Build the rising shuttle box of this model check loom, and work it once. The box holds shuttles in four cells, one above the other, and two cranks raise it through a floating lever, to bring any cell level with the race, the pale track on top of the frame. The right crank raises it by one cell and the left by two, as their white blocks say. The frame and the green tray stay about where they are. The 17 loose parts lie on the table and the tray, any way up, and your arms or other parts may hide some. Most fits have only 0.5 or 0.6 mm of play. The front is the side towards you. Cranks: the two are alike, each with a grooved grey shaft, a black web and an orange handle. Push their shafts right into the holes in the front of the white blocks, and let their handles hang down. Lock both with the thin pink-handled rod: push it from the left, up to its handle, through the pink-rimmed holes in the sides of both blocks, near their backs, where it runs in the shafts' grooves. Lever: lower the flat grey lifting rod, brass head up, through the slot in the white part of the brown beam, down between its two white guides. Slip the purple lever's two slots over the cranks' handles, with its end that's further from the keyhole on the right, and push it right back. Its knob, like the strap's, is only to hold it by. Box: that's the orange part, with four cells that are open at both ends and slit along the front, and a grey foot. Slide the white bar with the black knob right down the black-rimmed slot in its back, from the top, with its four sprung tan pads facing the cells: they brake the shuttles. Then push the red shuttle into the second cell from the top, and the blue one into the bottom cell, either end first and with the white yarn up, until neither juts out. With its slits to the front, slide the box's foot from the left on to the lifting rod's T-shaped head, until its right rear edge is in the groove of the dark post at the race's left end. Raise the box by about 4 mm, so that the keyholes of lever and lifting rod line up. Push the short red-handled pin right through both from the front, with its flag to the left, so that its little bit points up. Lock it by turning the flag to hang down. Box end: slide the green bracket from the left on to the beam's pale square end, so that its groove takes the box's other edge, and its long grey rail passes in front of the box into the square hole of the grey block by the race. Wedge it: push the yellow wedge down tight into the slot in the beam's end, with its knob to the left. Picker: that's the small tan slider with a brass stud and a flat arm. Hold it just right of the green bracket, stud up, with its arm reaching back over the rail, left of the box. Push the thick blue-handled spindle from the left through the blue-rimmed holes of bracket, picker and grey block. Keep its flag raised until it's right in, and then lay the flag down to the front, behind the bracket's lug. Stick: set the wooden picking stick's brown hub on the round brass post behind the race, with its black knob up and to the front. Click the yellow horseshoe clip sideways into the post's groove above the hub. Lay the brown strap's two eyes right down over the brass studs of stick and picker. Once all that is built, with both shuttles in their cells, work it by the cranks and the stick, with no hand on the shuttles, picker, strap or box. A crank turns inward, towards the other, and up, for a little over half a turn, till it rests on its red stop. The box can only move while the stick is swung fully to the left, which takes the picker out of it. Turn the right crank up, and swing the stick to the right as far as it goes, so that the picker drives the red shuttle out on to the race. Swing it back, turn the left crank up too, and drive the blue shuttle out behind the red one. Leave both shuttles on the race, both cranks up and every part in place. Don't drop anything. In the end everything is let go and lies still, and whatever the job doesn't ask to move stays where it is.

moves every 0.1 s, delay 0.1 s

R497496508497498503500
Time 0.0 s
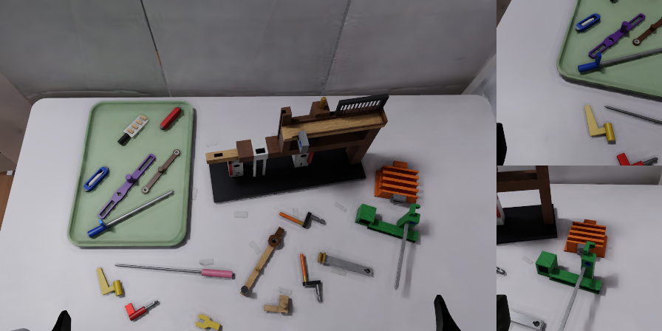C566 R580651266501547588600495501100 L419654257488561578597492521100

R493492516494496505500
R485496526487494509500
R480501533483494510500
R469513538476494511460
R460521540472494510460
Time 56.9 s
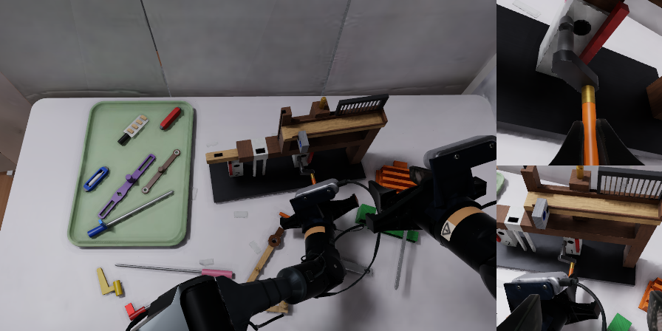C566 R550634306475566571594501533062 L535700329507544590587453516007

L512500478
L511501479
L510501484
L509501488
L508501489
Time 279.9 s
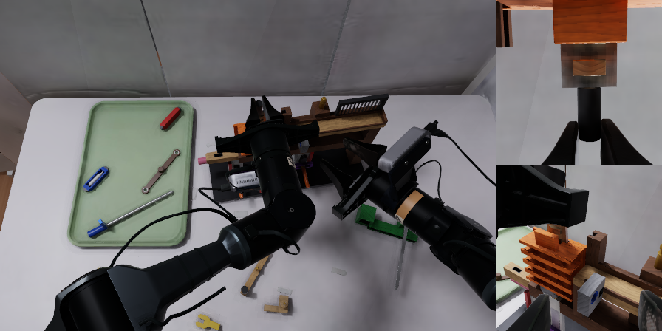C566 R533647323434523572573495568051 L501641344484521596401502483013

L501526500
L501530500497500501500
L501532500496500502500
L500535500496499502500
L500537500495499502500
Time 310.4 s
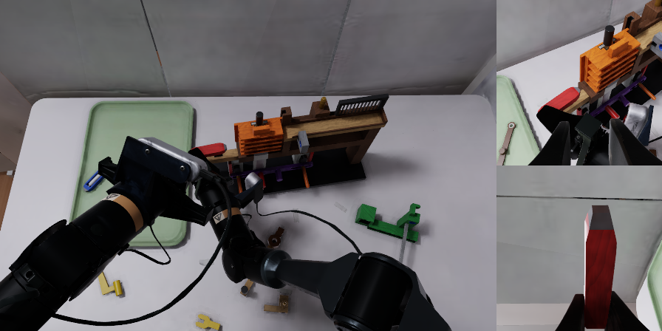C566 R473670335457504590506600498011 L476630310538558572589498455023

R503482501505501503490
R501483500505501503490
R501483500504501502490
R501484500504501502490
R501485500504501502490
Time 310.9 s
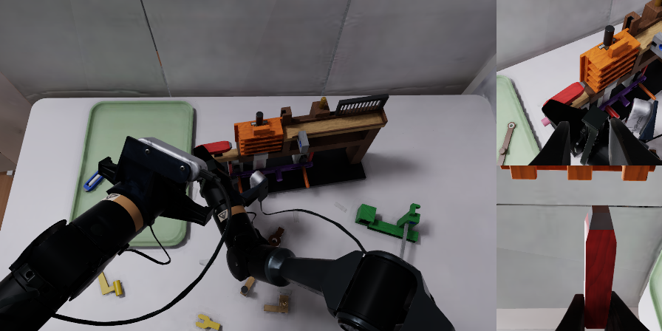C566 R475669336458503591505600498011 L476630310538558572589498455023

R501485500504501502490
R501485500504501502490
R501485500504501502490
R501485500504501502490
R501486500504501502490
R500490500
R499494499
R499496499
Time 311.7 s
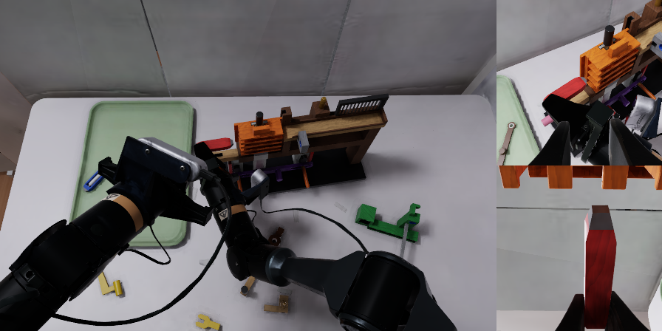C566 R476666336459500591503600501012 L476630310538558572589498455023

R498497499
R498497499
R498497499
R498497499
R498497499
R498497499
R498498499
R499498499
R499498499
R499498500
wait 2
R501497500
R504495501500501502490
R503496501
R503499501
R502501501
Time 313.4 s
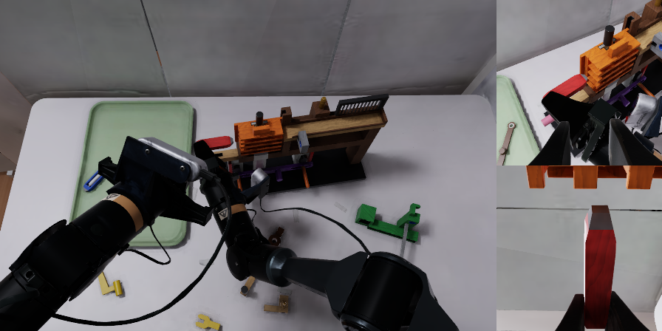C566 R476664336459498591502600503012 L476630310538558572589498455023

R502501501
R503501501
R502501501
R502501501
R502502501
R502502501
R502502501
R502502501
R502502501
R502502500
R504502501
R506502501
R506502501
R504502501
R502501501
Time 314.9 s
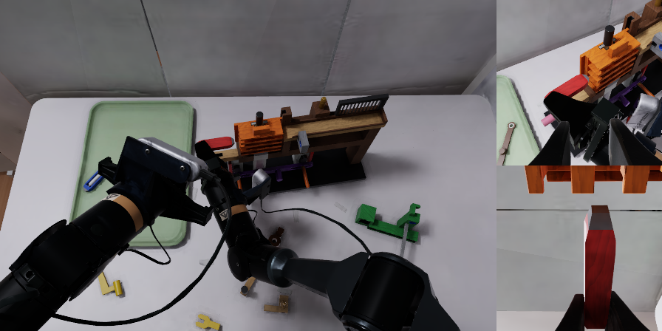C566 R476664336459498591501600502012 L476630310538558572589498455023

R502501501
R502501501
R502501501
R502502501
R502501501
R502501501
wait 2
R504500502
R506500503
R505500502
R503500501
hold
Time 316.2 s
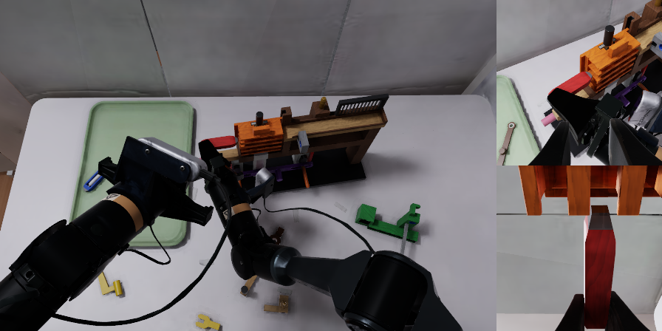C566 R478665336460499592501600502012 L476630310538558572589498455023

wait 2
R504500501
R506501501
R508501502
R508500502
R508500502
